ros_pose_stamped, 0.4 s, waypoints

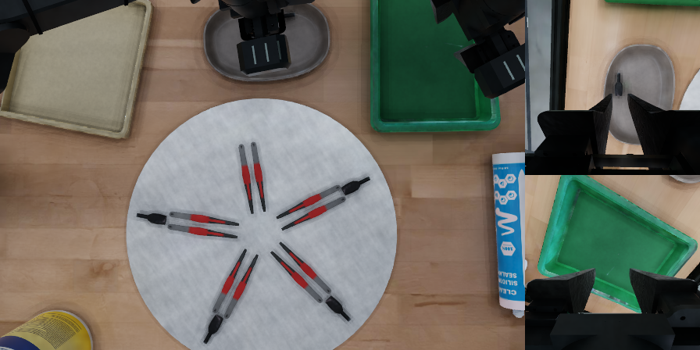R 186 -250 97, -1 0 -100, 89 45 -1, 44. L 237 -16 54, 12 -24 -96, -99 -14 -9, 22. Camera -2 -15 704, 2 1 -100, -1 -100 -1
right_pose: {position: {x: 0.1856, y: -0.2502, z: 0.0973}, orientation: {x: -0.523, y: -0.852, z: 0.003, w: 0.005}}
right_gripper: {position: 0.0443}
left_pose: {position: {x: 0.2368, y: -0.0159, z: 0.0537}, orientation: {x: 0.746, y: -0.652, z: 0.125, w: 0.050}}
left_gripper: {position: 0.0218}

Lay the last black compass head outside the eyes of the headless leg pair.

right_pose: {position: {x: 0.1854, y: -0.2503, z: 0.0972}, orientation: {x: -0.523, y: -0.852, z: 0.003, w: 0.004}}
right_gripper: {position: 0.0454}
left_pose: {position: {x: 0.2404, y: -0.0231, z: 0.0216}, orientation: {x: 0.737, y: -0.658, z: 0.141, w: 0.055}}
left_gripper: {position: 0.0220}
